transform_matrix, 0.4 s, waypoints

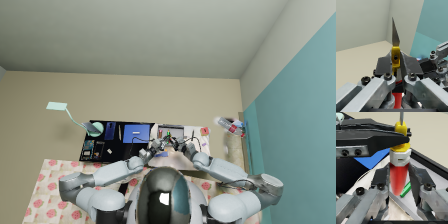R 419 -3 210, 59 62 -52, 67 -73 -13, 22. L 428 1 249, 72 -68 -14, -67 -73 12, 10. Camera 73 -12 1376, 43 3 -90, 5 -100 -1
right matrix: 0.461 0.667 0.586 0.419 0.273 -0.734 0.621 -0.003 0.844 -0.127 -0.521 0.210; gripper: 0.022
left matrix: 0.180 -0.674 0.717 0.428 -0.007 -0.729 -0.684 0.001 0.984 0.118 -0.136 0.249; gripper: 0.010

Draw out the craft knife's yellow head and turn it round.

right matrix: 0.463 0.667 0.583 0.418 0.274 -0.734 0.621 -0.003 0.843 -0.128 -0.523 0.209; gripper: 0.000
left matrix: 0.180 -0.672 0.719 0.429 -0.002 -0.731 -0.683 0.000 0.984 0.121 -0.133 0.259; gripper: 0.000
